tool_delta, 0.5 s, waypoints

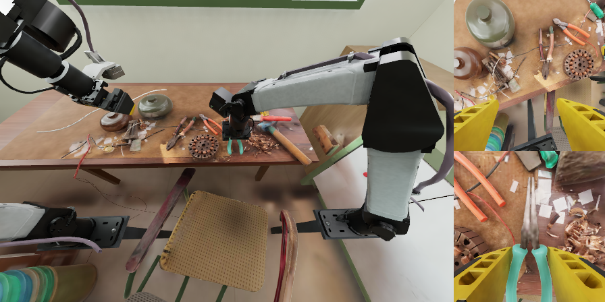R 38 423 356, -3 94 34, 100 0 7, 48. L -328 253 324, 14 93 33, 95 -3 -30, 85. Camera 459, 1 83 56, 100 -1 0

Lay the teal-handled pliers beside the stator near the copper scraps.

R503499502498504501456 L500500499500499500501
